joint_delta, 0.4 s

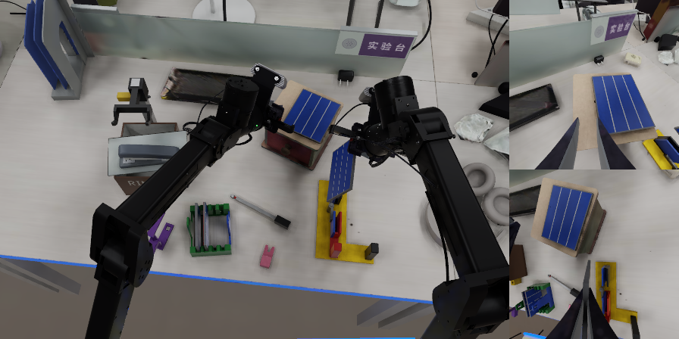R joints 10 104 102 -63 -10 25, 425 -201 194, 37 25 -90, -17 -93 -33, 5. L joints -30 132 118 -19 6 -2, 549 -46 166, 65 -53 -55, -58 -81 9, 22. Camera 1 0 953, 44 0 -90, -1 -100 -1

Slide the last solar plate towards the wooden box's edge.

R559520516429621492495 L494598649471470434501
